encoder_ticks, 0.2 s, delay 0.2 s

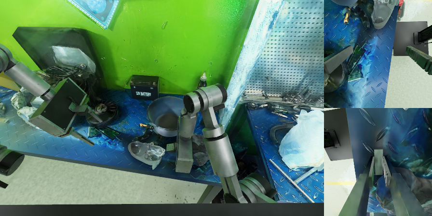R joints 140 -117 -104 -78 -7 133 -59, 407 -73 17, -2 1 -100, 99 -10 -2, 13. L joints -136 -74 118 -118 -71 120 21, 462 228 147, -1 -43 -90, -100 3 -1, 92. Torso joints 650. Base. Head 0 46. Camera 142 -2 583, 70 0 -71, -1 -100 0
3640,718,866,1159,1972,3566,1374,13,503,1204,3392,701,1241,3409,2287,92,650,0,0,2048,2048,2568

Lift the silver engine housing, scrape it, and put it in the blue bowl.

3621,737,966,1020,2048,3601,1338,0,503,1204,3392,701,1241,3409,2287,92,650,0,0,2048,2048,2568
